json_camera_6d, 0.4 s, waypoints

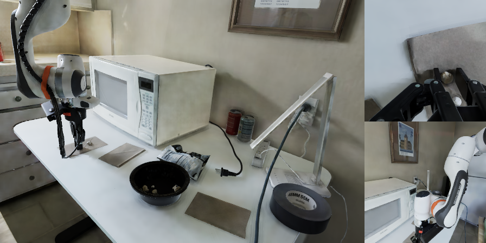R -410 93 902, -7 93 37, -59 -34 73, 26. Camera 471, 8 -93 -37
{"arm": {"position": [-0.410, 0.093, 0.902], "rotation": [-0.804, 0.163, -0.571, -0.590, -0.338, 0.733], "gripper": 0.026}}

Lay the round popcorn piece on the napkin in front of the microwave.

{"arm": {"position": [-0.399, 0.050, 0.878], "rotation": [-0.809, 0.156, -0.567, -0.583, -0.341, 0.738], "gripper": 0.025}}
